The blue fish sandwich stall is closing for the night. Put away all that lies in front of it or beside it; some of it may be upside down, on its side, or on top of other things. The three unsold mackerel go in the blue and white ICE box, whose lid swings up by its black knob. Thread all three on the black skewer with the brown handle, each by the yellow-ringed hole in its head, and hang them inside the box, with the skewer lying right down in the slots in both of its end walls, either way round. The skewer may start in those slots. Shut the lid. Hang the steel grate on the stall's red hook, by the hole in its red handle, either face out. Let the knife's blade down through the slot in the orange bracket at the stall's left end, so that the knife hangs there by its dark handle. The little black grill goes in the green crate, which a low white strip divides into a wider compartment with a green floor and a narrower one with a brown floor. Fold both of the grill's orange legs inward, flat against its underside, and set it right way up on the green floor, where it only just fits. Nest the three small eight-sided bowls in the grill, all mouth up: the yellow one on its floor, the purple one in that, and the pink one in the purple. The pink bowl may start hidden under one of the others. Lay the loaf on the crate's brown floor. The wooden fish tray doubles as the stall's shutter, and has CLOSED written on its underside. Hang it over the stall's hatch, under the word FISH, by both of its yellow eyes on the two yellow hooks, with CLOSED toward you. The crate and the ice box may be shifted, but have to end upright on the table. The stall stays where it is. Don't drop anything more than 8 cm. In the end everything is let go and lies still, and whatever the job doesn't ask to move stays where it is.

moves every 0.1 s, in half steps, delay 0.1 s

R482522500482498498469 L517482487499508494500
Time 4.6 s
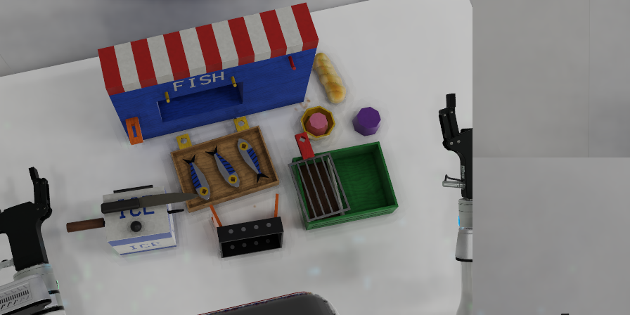C571 R585700345495465594600496504062e596680248 L414729322467498594594496533063e449682223

R463544500466498495469 L534462475498518489500
R450560495452496495480 L540446447495526485500
R442572495440496493500 L544440438494530480500
R434566493438494494500 L556438434492534480500
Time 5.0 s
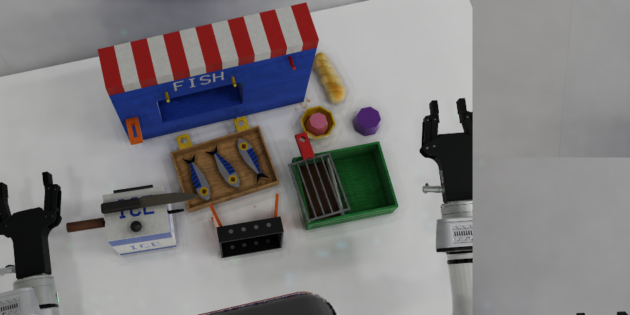C571 R576711345492493599599491507032e604677238 L423720317482501598597486518063e439676205

R436560494439496497500 L559440435490534479500
R432554493439496499500 L566448435488536479500
R424548493438498505500e498510553 L570452434486538479500
R413544493430498503500e526506639 L572462432484540478500
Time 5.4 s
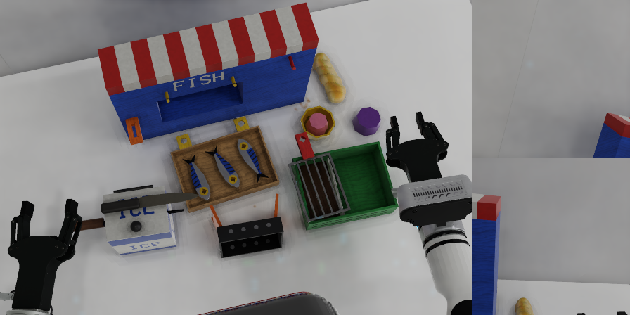C571 R566723345493533594598487512032e602677229 L438707305509507599594468494063e426660190

R390552488419490496500e512500695 L574468433484540478500
R375562474410482492500e476490720 L569476438484538482500
R370550469410480492500e436472721 L566480445485536484500
R381524474418482492500e408450703 L548490457489526487500
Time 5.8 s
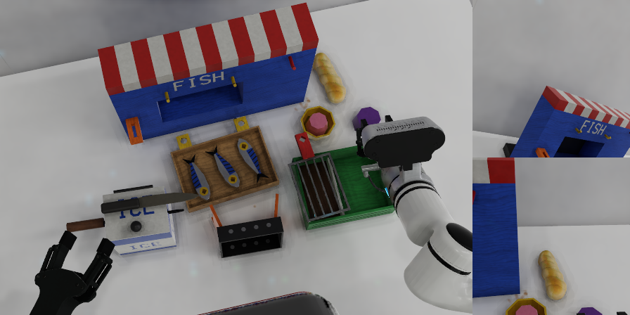C571 R553732345494571570598492516032e600676256 L454702291538515591582450474063e415644190

R401506484430488493500e394430663 L538492469492520492500
R426500494441494491500 L520496486495510495500
R433496495446494492500 L505496497
R446496494458496495500
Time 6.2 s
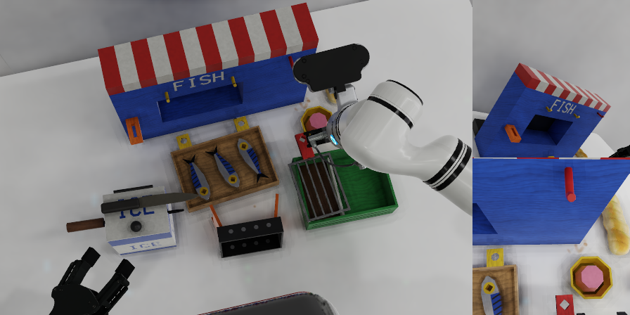C571 R535734342495596527596497527032e581663288 L460701286549517586576443468063e411638193

R458494495468500495500
R478496497484500497500
R490496500
R498502498
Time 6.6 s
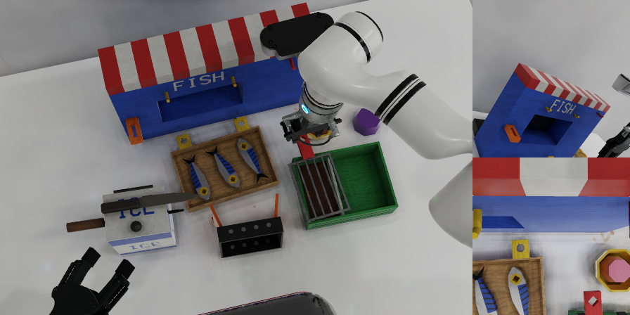C571 R528733342498600509596499528032e566650296 L460700286549517586576443468063e411638193

hold
hold
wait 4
R506520493500498502506
R511538488498498502506
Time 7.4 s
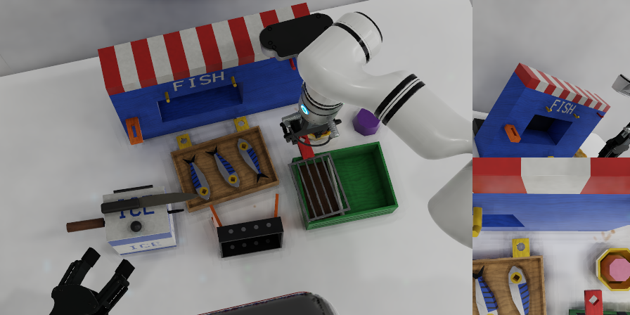C571 R528734341498600509596499528032e566650296 L460700286549517586576443468063e411638193

R512546490498500500505
R507542497
R505534497
R505526497
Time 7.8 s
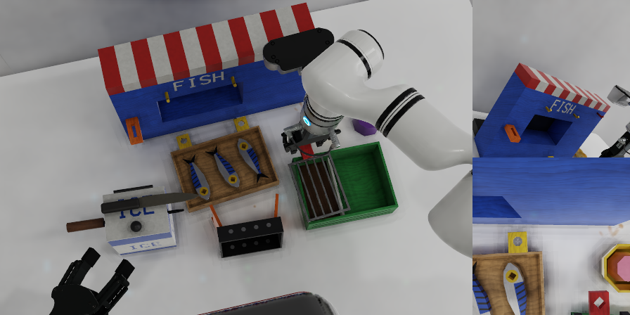C571 R529742340497600508596501529038e566654294 L460700286549517586576443468063e411638193

R504520501
R504520501
R500510500500498500472
R500502500500498500472
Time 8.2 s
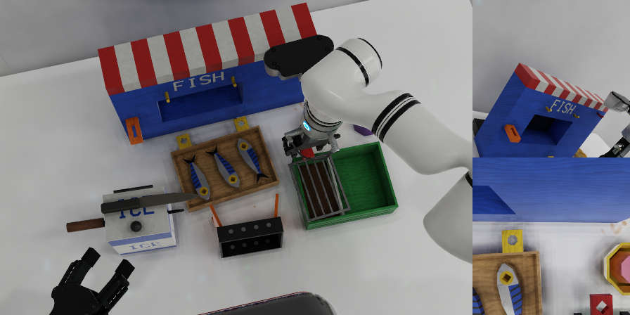C571 R529746340497600508596501529033e565654293 L460700286549517586576443468063e411638193

R502500500500500500482
R502500500500500498491
R502500500500500498491
R502500500500500500491
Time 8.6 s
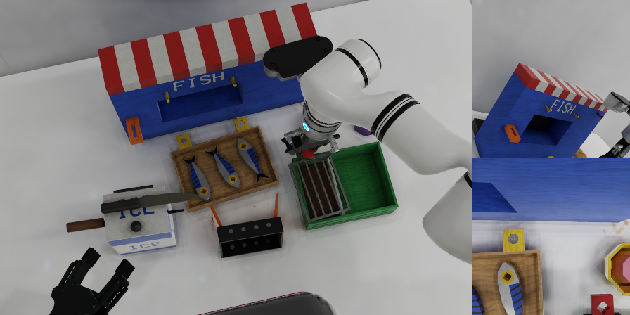C571 R529746340497600508595501530020e565654293 L460700286549517586576443468063e411638193

hold
hold
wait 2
R502472500
R500446500
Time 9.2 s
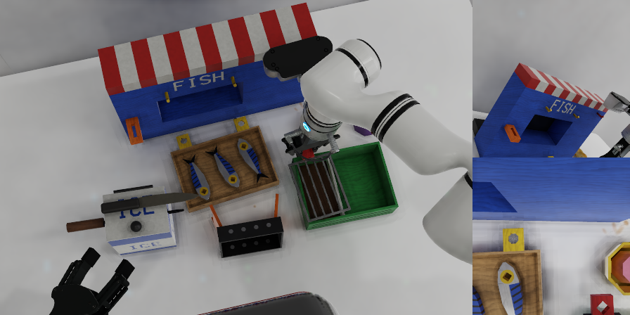C571 R529745340497600508595501530020e565654293 L460700286549517586576443468063e411638193

R470428504514500503490
R444424502525502508490
R422420501538498513490
R418416502546500512490
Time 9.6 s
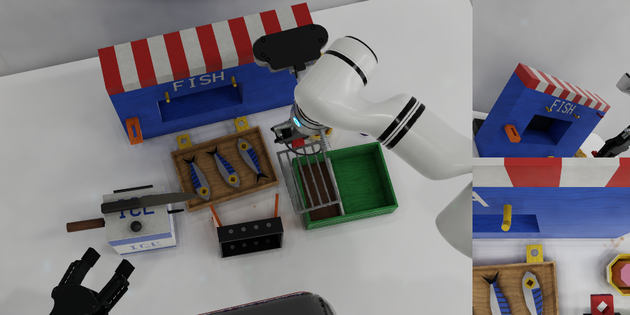C571 R522730341494598521596500528020e569656293 L460700286549517586576443468063e411638193

R433418506554498516490e520524484
R454420514562498518490e536524485
R504438528564500518490
R535448536563500520490
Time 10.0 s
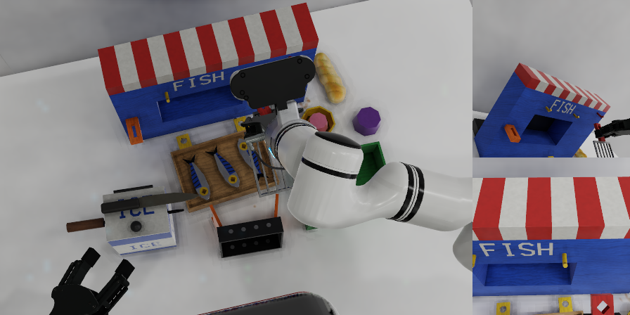C571 R511714344484579559596500527020e575662289 L460700286549517586576443468063e411638193

R567474538550502515490
R572486534543502511490
R549504536525502508490
R515516532510500502490e523494499
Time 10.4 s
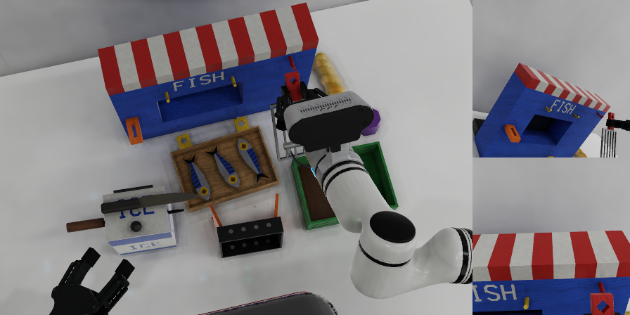C571 R522709351477553582597501526020e592669280 L460700286549517586576443468063e411638193

R502508521e504492511
R498500508
R496496501
R498498502
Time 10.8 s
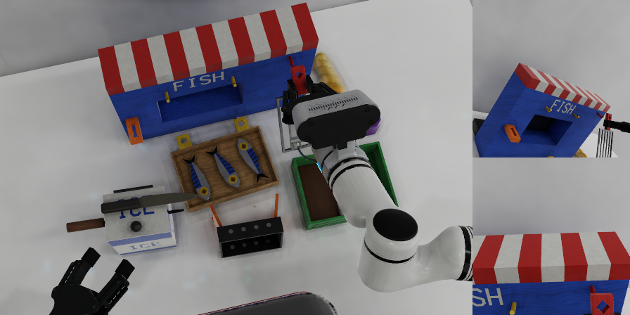C571 R524711354477550583597501526020e595668280 L460700286549517586576443468063e411638193

R498498502
R498498502
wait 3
R499502506
R498504510
R498504510498502498490
R498504508
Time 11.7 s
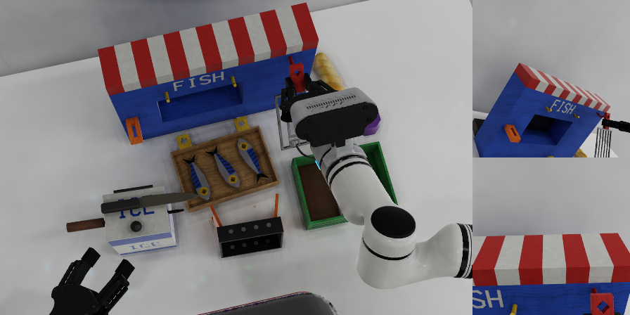C571 R523711356478550584597500526020e594668280 L460700286549517586576443468063e411638193

R495504505
R497508505
R495506505
R497506505502500502490
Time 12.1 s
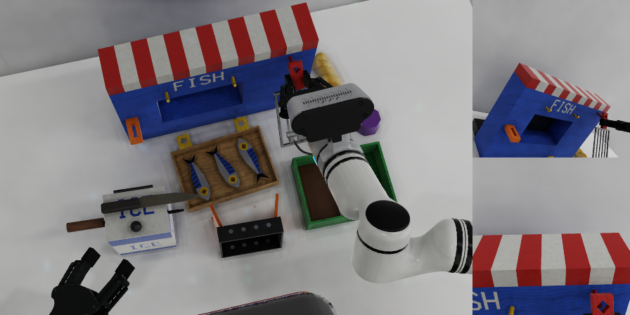C571 R523712357478551583597499526020e593667281 L460700286549517586576443468063e411638193

R495504505505500503490
R499506506514500503490
R499506506520500504490
R500500500500500500490
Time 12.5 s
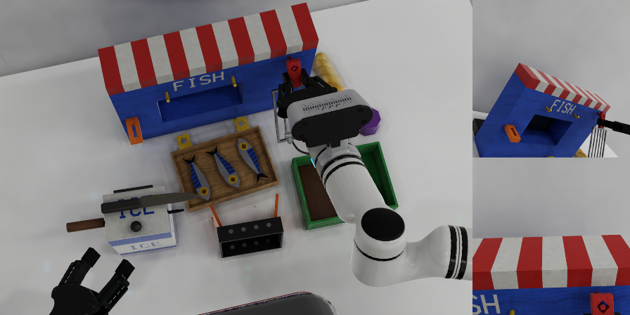C571 R522713358477544587597500526020e593669279 L460700286549517586576443468063e411638193

R500500500500500500490
R498496502505500503490
hold
hold
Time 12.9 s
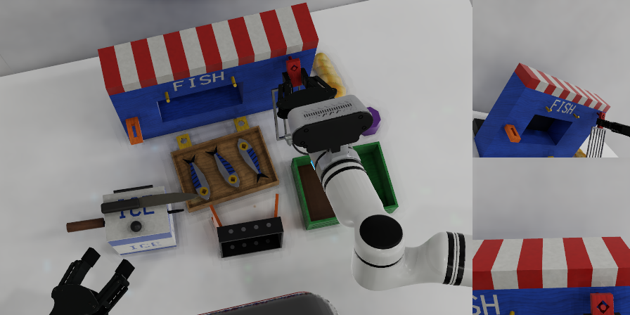C571 R522713359477542588597500526020e593670277 L460700286549517586576443468063e411638193

hold
R500504502508502502490
R499506504518502504490
R499506504521500505490
R499504504521500505490
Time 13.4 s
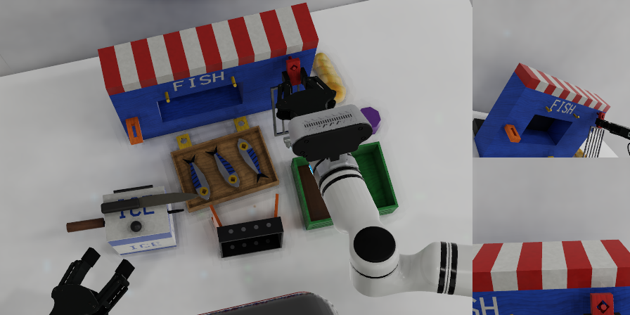C571 R522714359476534591597501525020e591672275 L460700286549517586576443468063e411638193

R499504506521500505490
R499506506522500503490e476506499
R499504506520500502490e472502504
R496500509520500502490
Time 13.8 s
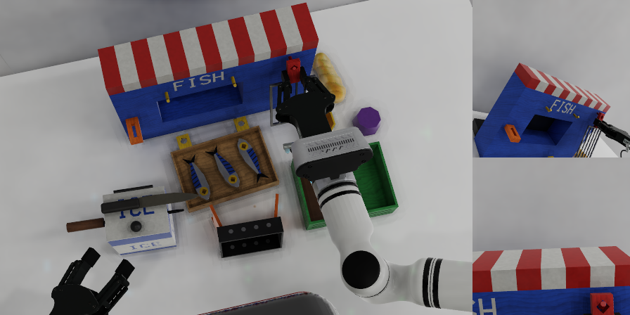C571 R522715360475520595597501525020e589675272 L460700286549517586576443468063e411638193

R496500509518500502490
R494502507516500502490
R497502503510500502490
hold
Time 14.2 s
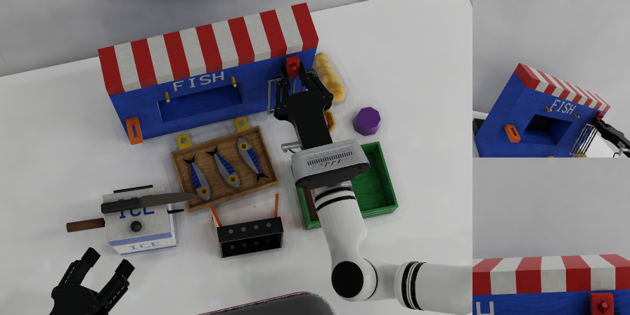C571 R521715362475506597597501525020e582676271 L460700286549517586576443468063e411638193

hold
hold
hold
R500500500500500500519
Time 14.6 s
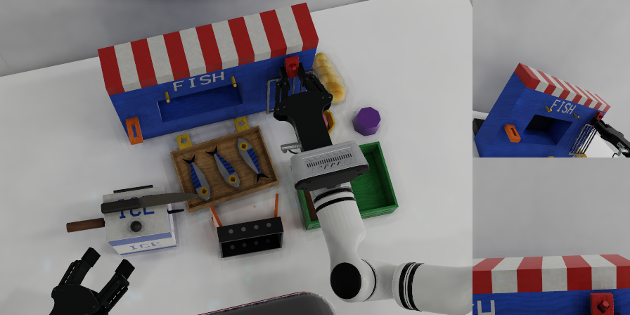C571 R521715362475505597597501525020e581676271 L460700286549517586576443468063e411638193

R500500500500500500519
R500500500500500500514
hold
hold
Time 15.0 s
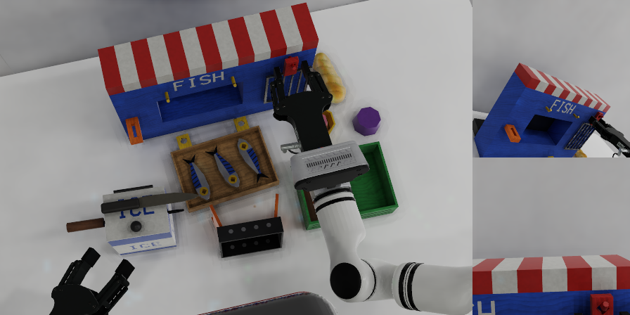C571 R521715362475505597597500525037e580676271 L460700286549517586576443468063e411638193

hold
hold
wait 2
R507496477
R512492454498498498500
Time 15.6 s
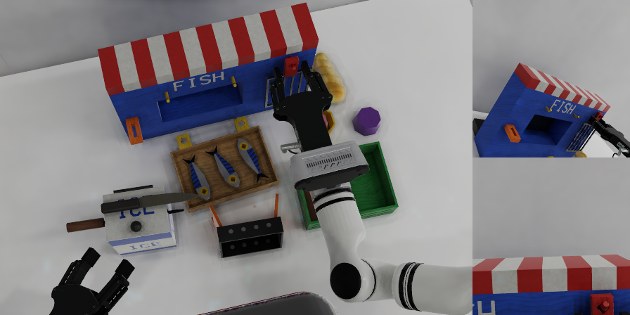C571 R521714361475505597597500525037e582676271 L460700286549517586576443468063e411638193

R512496445492482490490
R510500447487468483490
R506504454483458474493
R493506459482450471500
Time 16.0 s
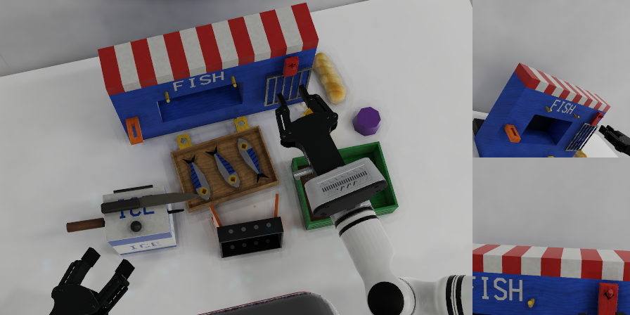C571 R520714350459515590591494542028e597671272 L460700286549517586576443468063e411638193

R476500460482446471500
R464500457482446469500
R443498451482446471500
R431498450484448472500
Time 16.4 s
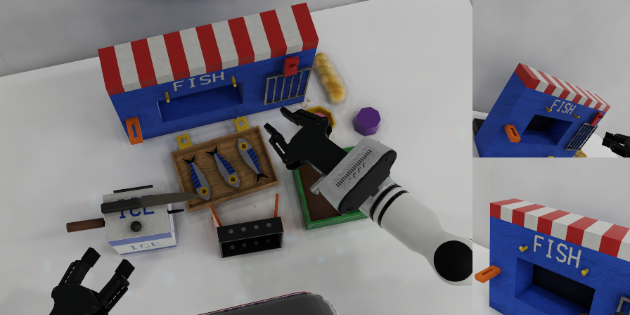C571 R514716340434538565565486574027e610652285 L460700286549517586576443468063e411638193

R418496447484448472500
R410496445484448472500
R401494447485452474500
R400496451487456477500
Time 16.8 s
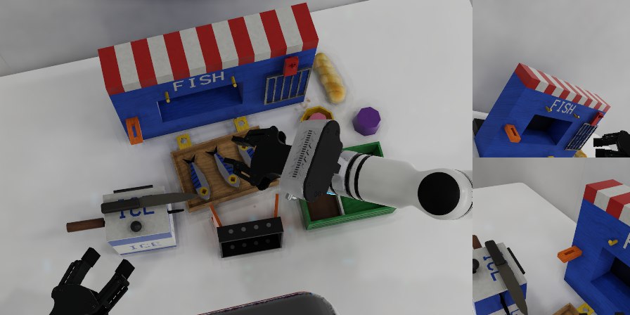C571 R499717329426557535534487593027e600633300 L460700286549517586576443468063e411638193

R394496450486458479500
R395498448488460481500
R404498452489464483500
R414502452489468485500
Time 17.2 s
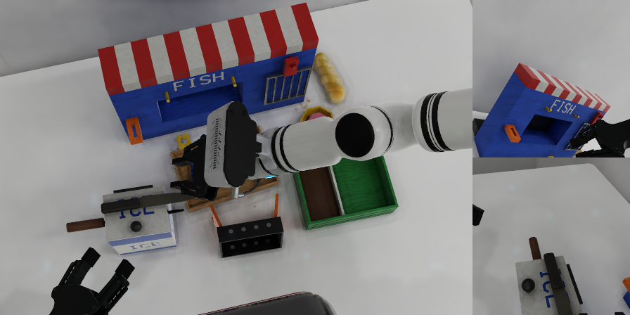C571 R476717319431572505501494600027e572621305 L460700286549517586576443468063e411638193

R434502465492476488500
R450502468494482490500
R473502482497492495500
R490500492e497512497
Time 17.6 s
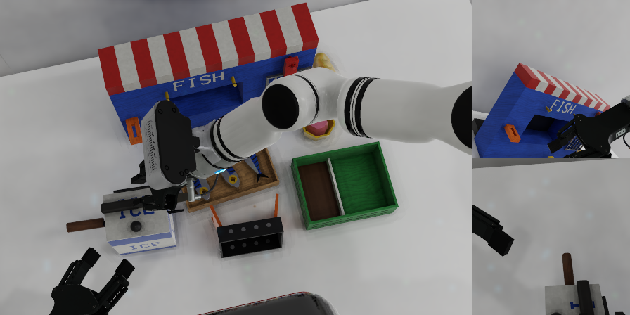C571 R464717312438578491485500599027e557623302 L460700286549517586576443468063e411638193

Re506510501
R502502498
R503502497
hold
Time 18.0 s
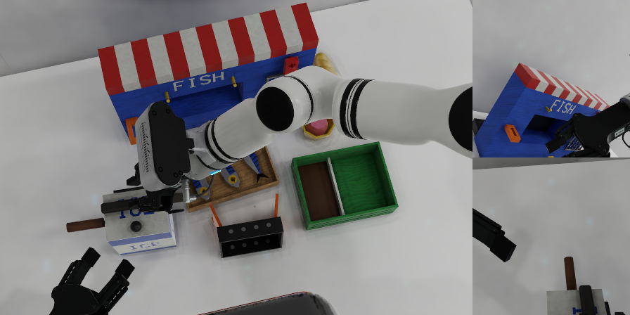C571 R463717312438578491485500599027e557624302 L460700286549517586576443468063e411638193

hold
hold
hold
hold
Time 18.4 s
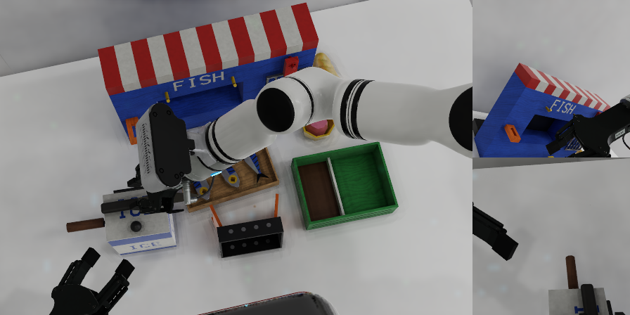C571 R463717312438578490485500599027e556624301 L460700286549517586576443468063e411638193

R492518500
R486538499498498500500
R487542493
R490534492
R491524494
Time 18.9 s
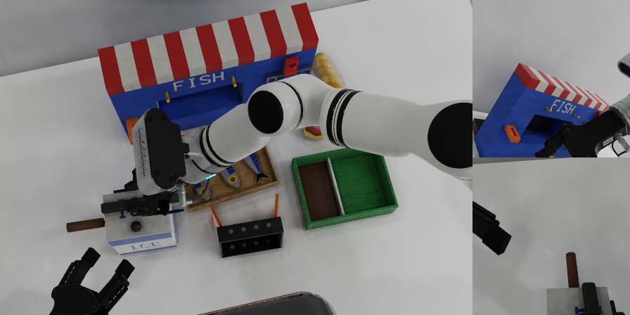C571 R462722312438578489484501599027e554630300 L460700286549517586576443468063e411638193

R493522494
R497514497500500500480
R498506498500500500480
R498502498500500500489
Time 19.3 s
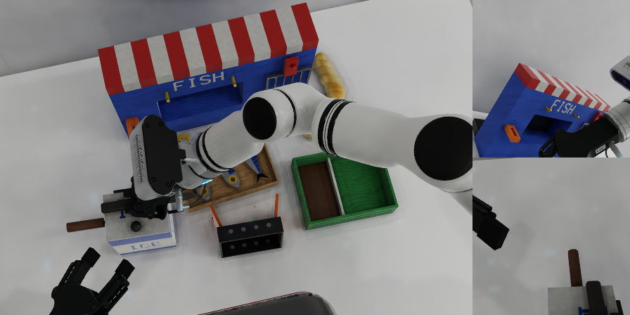C571 R460726311438578489484501599017e552634298 L460700286549517586576443468063e411638193

R500500498500500500492
R500500498500498500492
R500500500500500500492
hold
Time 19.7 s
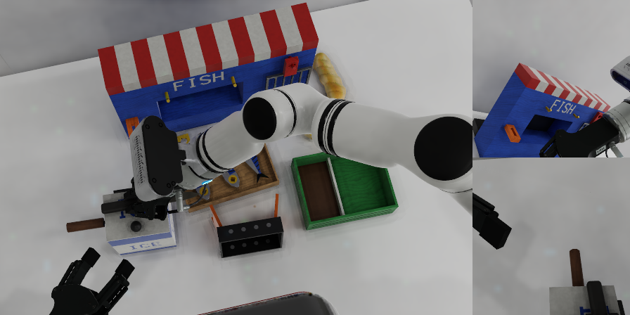C571 R460726311438578489484501599016e552634298 L460700286549517586576443468063e411638193

hold
hold
hold
R502476502
R502450502
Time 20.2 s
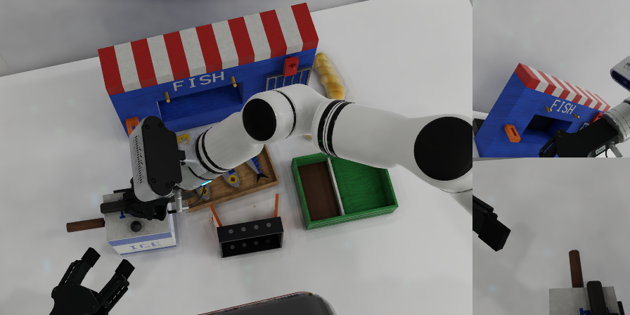C571 R460726311438578489484501599016e554633299 L460700286549517586576443468063e411638193

R526442502498506520490
R556450496492514537490
R593468496483522548490 L522498513482502500465
R599470495480526555490 L544496524465504500465
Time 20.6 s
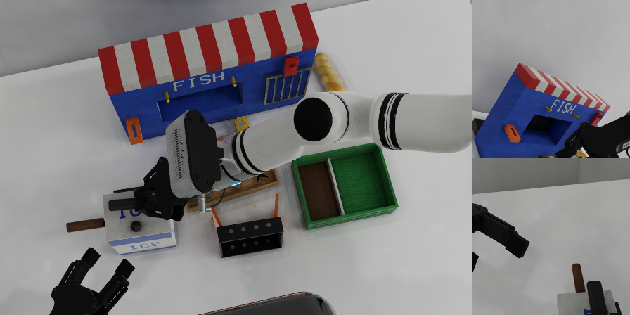C571 R467715309424564489488502599016e572634301 L461701286549520585576442470057e411637194

R612484492473526556490 L562486534451508501477
R607482487473522556490 L572492536438510503494
R596484484472518551490 L580486536436512500500
R584482484475512550490e512580398 L583490533434512500500
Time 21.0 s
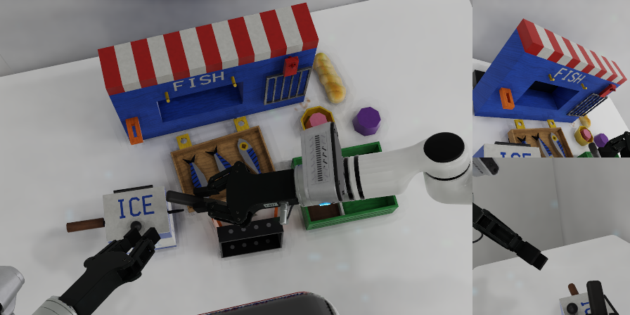C571 R486710308406532495499512599016e603658286 L471699294551545573575435487029e406626200

R560482489481508539490e488554436 L579492530440510501500
R542490487485506530490 L579484532451512501500
R518490494494504517490 L561484530463512500500
R504498499 L548486525473508500500
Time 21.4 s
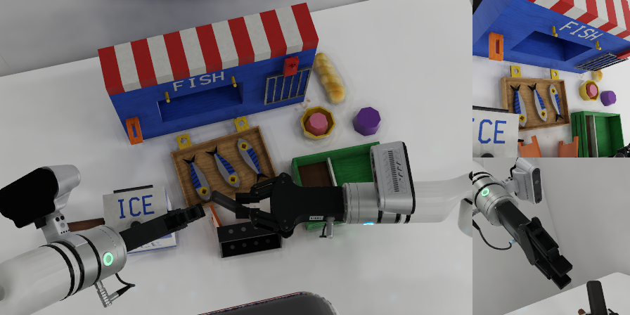C571 R500707305400503499499526597016e603670271 L487698301555573541575435515029e404627228

R498494500 L526494512485504501500
R498494500 L512496503
L500502498
hold
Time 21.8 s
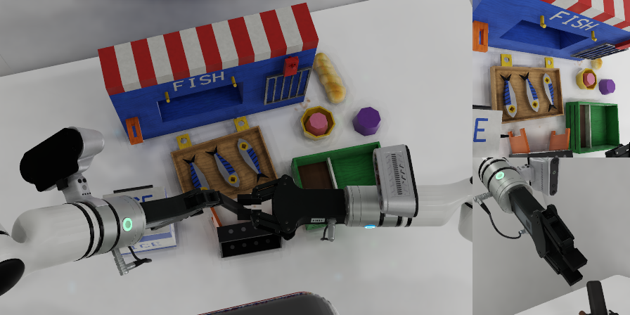C571 R500707305400502499500526597016e603671271 L492696303556576533575437518029e407625240

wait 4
L513514505500500502500
L524528511499498504500
L528522514
L522516511503502503500
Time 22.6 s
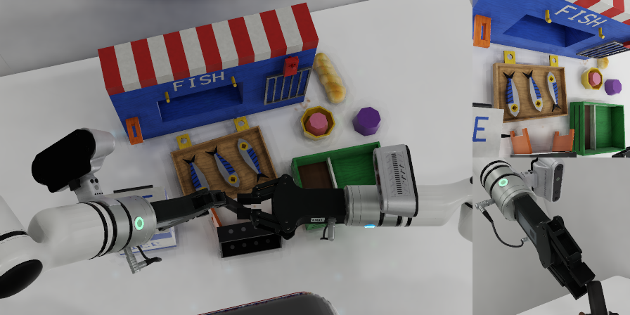C571 R500707305400502499500526597016e603671270 L494700304554577533576438520029e409628243

L516514510
L515514507
L509508506500502500471
L505500503500500500471
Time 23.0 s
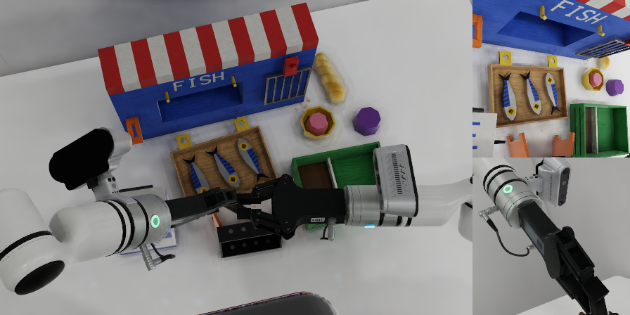C571 R500707305400502499500526597016e603671270 L497703306553578533577439520029e410631247

L502496502500500500484
L498500502502500500491
L500500502500500500491
L500500502500500500491
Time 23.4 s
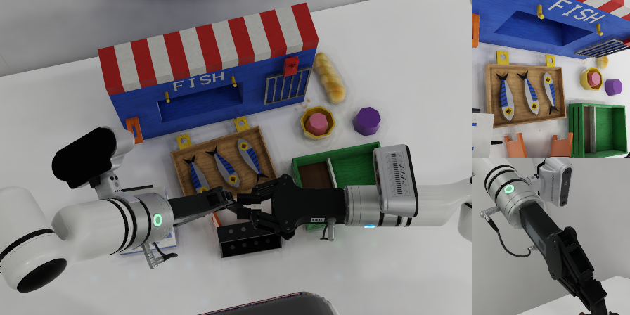C571 R500706305400501499500526597016e603671270 L498704306554578533577439519010e411631247

hold
hold
hold
hold
R500502500500500500514
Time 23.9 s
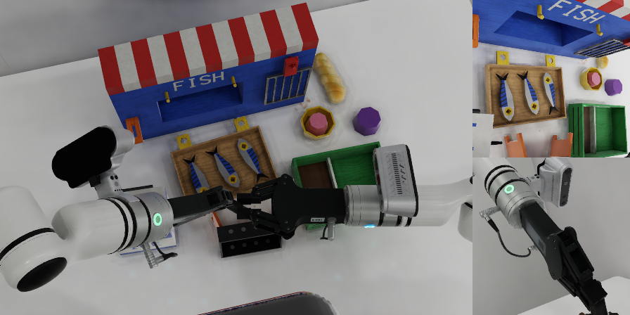C571 R500706305400501499500526597016e603671270 L498703306554578533577439519010e411631247

R500502500500500500512
R500500500500500500509
hold
hold
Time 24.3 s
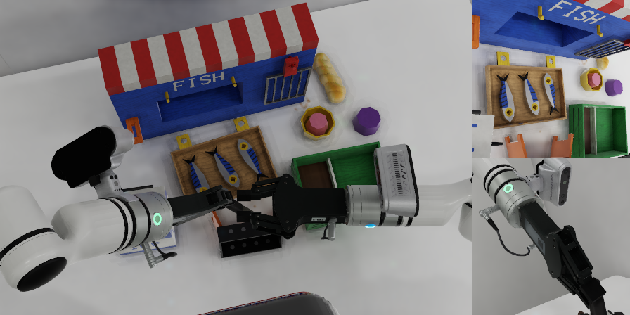C571 R501707305400502500500526597026e603671270 L497704306554578533577439519010e411631247

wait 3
R531500501
R563500502
R554516543510506475500 L477494520503498513491
R526524577521510453500 L456488543507496524491
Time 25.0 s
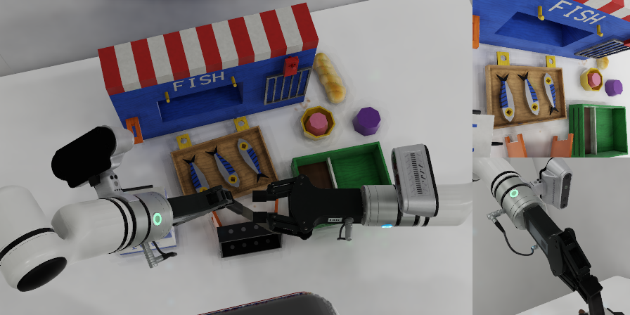C571 R507707307400504500501525597026e606668271 L497704307552578533577440520010e411630248

R508520586528508449500 L433478571513494536491
R500524582526506448500 L418474582513492544491
R495516567521504460500 L415472588514494548491
R497508552517502471500 L416470590512494546491
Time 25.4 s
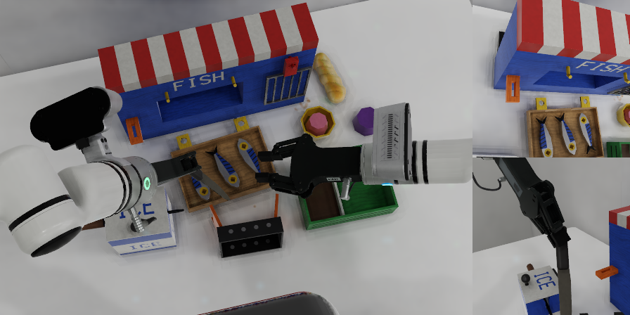C571 R508712323408537509513508599026e615656279 L482701320528587541589461521010e416622256

R501506525510500484500 L421470587510494545491
R502500509505500495500 L424472584508494545491
R502504498 L441476571508496537491
L452482559506498530491
